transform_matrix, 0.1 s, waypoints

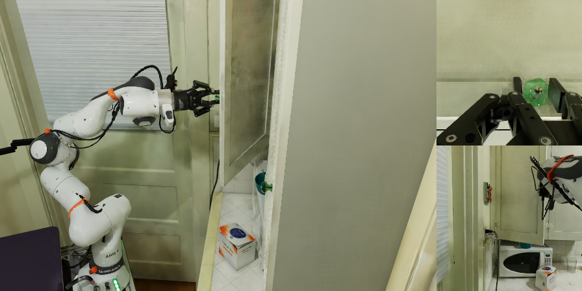R 480 44 724, 99 -14 -1, 1 -2 100, 33. Camera -6 -1235 1396, 30 79 -54, 93 -36 0
matrix: 0.143 0.009 0.990 0.480 0.990 -0.024 -0.142 0.044 0.023 1.000 -0.013 0.724; gripper: 0.033

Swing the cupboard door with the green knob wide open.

matrix: 0.071 0.008 0.997 0.453 0.997 -0.006 -0.071 0.086 0.006 1.000 -0.009 0.724; gripper: 0.000
